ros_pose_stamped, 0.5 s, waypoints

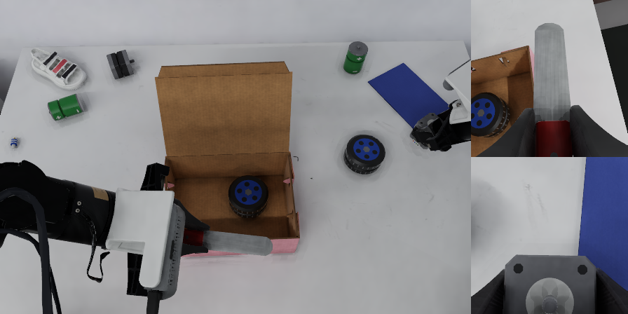R 427 -335 59, 41 34 -85, 60 -80 -3, 43. L 173 63 210, 8 -69 -72, -98 8 -18, 20. Camera 5 1 706, 49 2 -87, 1 -100 -2
right_pose: {position: {x: 0.4267, y: -0.3347, z: 0.0592}, orientation: {x: -0.914, y: -0.298, z: -0.258, w: 0.102}}
right_gripper: {position: 0.0427}
left_pose: {position: {x: 0.1727, y: 0.0628, z: 0.2101}, orientation: {x: 0.603, y: -0.703, z: 0.311, w: 0.213}}
left_gripper: {position: 0.0197}

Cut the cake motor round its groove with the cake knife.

right_pose: {position: {x: 0.4608, y: -0.3730, z: 0.0615}, orientation: {x: -0.932, y: -0.249, z: -0.255, w: 0.067}}
right_gripper: {position: 0.0000}
left_pose: {position: {x: 0.1720, y: 0.0636, z: 0.2094}, orientation: {x: 0.604, y: -0.704, z: 0.306, w: 0.214}}
left_gripper: {position: 0.0000}
